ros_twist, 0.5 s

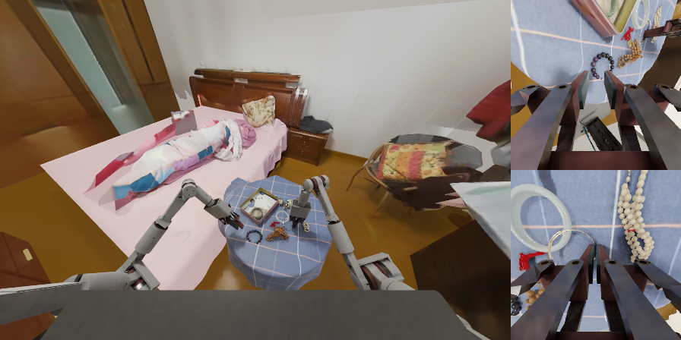R 509 -209 15, 0 0 -100, -23 -97 0, 3. L 462 86 91, -10 -55 -83, -14 -82 56, 23. Base. Camera 113 0 752, 76 0 -65, 0 -100 -1

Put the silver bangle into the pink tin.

right_twist: {linear: {x: 0.002, y: 0.002, z: 0.140}, angular: {x: 0.02, y: 0.01, z: 0.01}}
right_gripper: {position: 0.000}
left_twist: {linear: {x: 0.000, y: 0.000, z: 0.000}, angular: {x: 0.00, y: 0.00, z: 0.00}}
left_gripper: {position: 0.023}
cmd_vel: {linear: {x: 0.000, y: 0.000}, angular: {z: -0.002}}
